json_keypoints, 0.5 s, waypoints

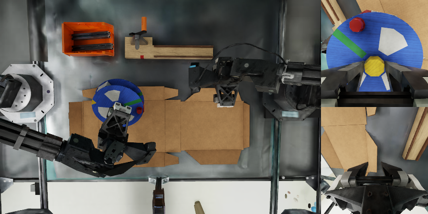R 13 -202 70, -17 0 -98, 98 0 -17, 45. L -58 126 155, 56 -1 -83, -75 43 -51, 30. Camera -22 5 864, -3 -1 -100, 0 -100 1
{"right": {"points": [33.3, -201.2, 188.0, -19.6, -201.6, 75.5, 44.7, -201.5, 64.2]}, "left": {"points": [-124.9, 126.3, 254.3, -76.3, 136.4, 142.3, -39.1, 114.9, 167.6]}}

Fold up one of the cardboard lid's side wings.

{"right": {"points": [33.2, -201.3, 187.9, -20.0, -201.9, 75.4, 45.0, -201.7, 64.0]}, "left": {"points": [-123.9, 149.1, 277.0, -109.1, 154.3, 157.6, -92.9, 143.0, 160.8]}}
